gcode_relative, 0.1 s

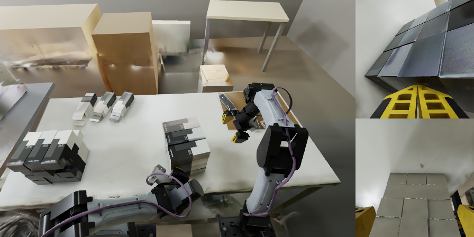R 354 -221 179, -1 42 -91, -99 -15 -5, 93. L 207 32 124, 87 -7 -48, 40 -46 79, 0. Camera -95 42 810, 65 -4 -76, -7 -100 -1

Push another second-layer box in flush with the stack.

T1 G91 G1 X0.0 Y0.0 Z0.0 A0.0 B0.0 C0.0 S94.1
T2 G91 G1 X-0.1 Y0.0 Z0.3 A-0.3 B-0.1 C-0.1 S0.0
